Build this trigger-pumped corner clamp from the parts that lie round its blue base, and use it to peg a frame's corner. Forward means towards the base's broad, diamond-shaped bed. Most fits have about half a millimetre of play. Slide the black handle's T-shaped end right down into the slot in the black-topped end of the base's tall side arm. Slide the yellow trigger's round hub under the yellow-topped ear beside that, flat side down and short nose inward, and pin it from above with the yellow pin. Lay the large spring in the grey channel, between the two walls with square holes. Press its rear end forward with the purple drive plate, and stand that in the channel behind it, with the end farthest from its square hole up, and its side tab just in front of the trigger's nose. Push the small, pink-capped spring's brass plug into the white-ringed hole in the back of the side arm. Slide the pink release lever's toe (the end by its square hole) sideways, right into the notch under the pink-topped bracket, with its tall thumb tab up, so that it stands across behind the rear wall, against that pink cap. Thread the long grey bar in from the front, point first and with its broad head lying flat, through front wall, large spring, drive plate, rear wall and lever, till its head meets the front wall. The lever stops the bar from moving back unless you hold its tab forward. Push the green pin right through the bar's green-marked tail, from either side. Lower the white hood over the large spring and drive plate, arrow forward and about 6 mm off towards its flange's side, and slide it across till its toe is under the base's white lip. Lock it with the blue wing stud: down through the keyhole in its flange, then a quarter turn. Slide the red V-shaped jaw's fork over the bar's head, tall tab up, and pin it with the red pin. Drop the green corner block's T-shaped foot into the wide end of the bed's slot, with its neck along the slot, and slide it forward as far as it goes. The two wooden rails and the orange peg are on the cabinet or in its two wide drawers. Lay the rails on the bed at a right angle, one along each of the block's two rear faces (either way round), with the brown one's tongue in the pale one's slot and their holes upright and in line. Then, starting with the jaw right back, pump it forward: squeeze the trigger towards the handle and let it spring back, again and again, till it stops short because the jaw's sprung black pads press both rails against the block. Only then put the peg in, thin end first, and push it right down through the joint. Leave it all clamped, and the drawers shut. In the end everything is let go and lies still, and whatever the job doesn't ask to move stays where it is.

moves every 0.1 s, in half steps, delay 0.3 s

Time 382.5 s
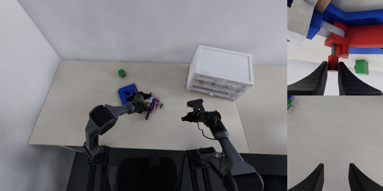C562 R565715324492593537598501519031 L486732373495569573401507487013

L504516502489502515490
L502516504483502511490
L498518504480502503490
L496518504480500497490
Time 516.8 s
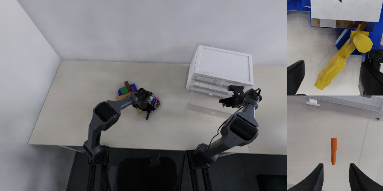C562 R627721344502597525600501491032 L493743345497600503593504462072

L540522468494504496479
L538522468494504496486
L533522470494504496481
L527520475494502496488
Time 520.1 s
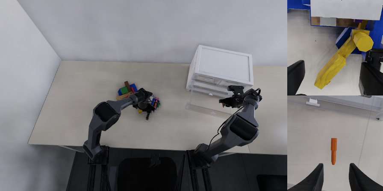C562 R627721344502597525600501491032 L493743345496600502593504463068

L543520470494504496479
L539520470494504496486
L533520472496502496481
L527520477496502496487
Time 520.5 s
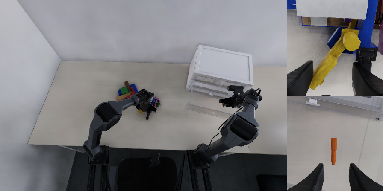C562 R627721344502597525600501491032 L496743344497600502592504462046

L525520479496502496493
L529520477496502494500
L529520477496502494500
L529520477496502494500
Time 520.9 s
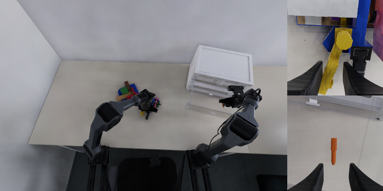C562 R627721344502597525600501491032 L497743343496600502592505461025

L529520477496502494500
L529520479496502494500
L529520477496502494500
L529520477496502494500
L529520477496502494500
L529520477496502494500
L529520477496502494500
L529520479496502494500
L521516481496502494500
L515514483496502494500
L511512487496502494500
L507510490496502494500
L504508492496500494500
L500506494496500494500
L498504494496500494500
L498506492496500494500
L499508490496500496500
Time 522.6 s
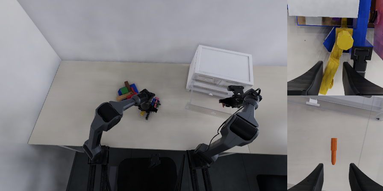C562 R627721344502597525600501491032 L496743343496600502592504461025

L499512490
L499514488
L499514488
L499514488
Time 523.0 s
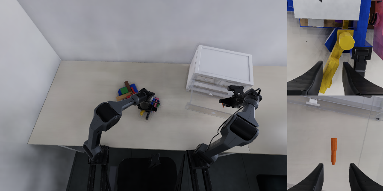C562 R627721344502597525600501491032 L496742344498600502592503461024

L499512490
L499510490
L499508490
L500508492
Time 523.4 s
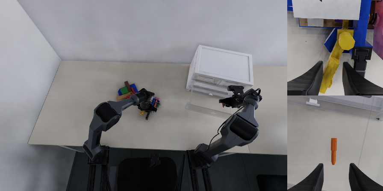C562 R627721344502597525600501491032 L496742344499600502592502461024

L500508492
L500508492
L490508495496500502512
L480508499496500502512
L474504503496500502522
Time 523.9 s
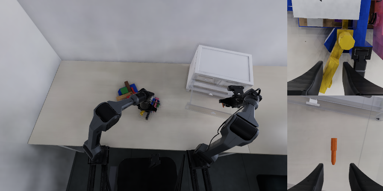C562 R627721344502597525600501491032 L496742344500600502592501461024

L470498510498500502516
L478478509500500502512
L488462505502502502505
L494460504502500502507
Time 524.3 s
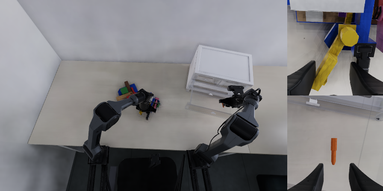C562 R627721344502597525600501491032 L495744343500600499592499461047

L500462504504502502505
L502472506504500502522
L499480510504500504520
L495486512504500504528
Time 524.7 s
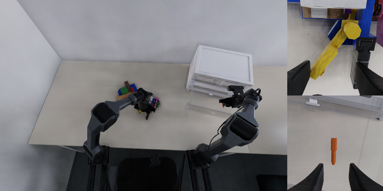C562 R627721344502597525600501491032 L494741342501600498592499461059

L493488514504500504519
L491488514504500504509
L491488516
L491490514
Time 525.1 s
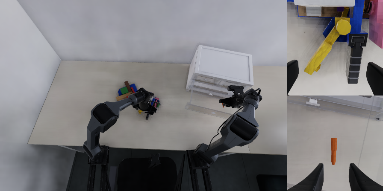C562 R627721344502597525600501491032 L496739341501600498592498460089

L493494512
L494496508
L496498504
L496498502
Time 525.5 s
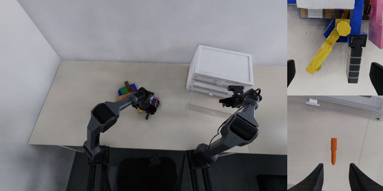C562 R627721344502597525600501491032 L496738342500600499592499460097

L498500502
hold
hold
hold
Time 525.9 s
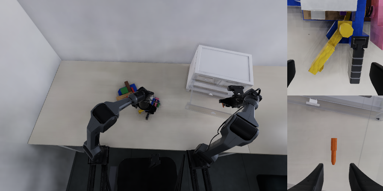C562 R627721344502597525600501491032 L495738342500600500592500460097

hold
L500512500
L500524502500498500500
L502532502
L500538500
L498538500
L498528498
L498526500
L498528500
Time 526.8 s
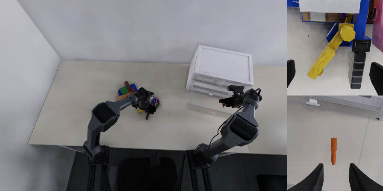C562 R627721344502597525600501491032 L495740343500600500592500461097

L498530500
L498532498
L498526498
L498520498
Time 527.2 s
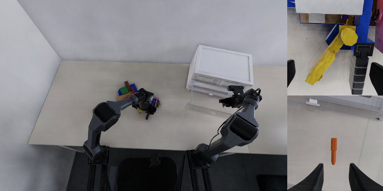C562 R627721344502597525600501491032 L495743343500600500592500461097

L498514496
L498514496
L498514496
L498512498
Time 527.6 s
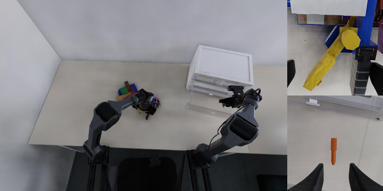C562 R627721344502597525600501491032 L495744343500600500592500461097

L498506498
hold
hold
hold
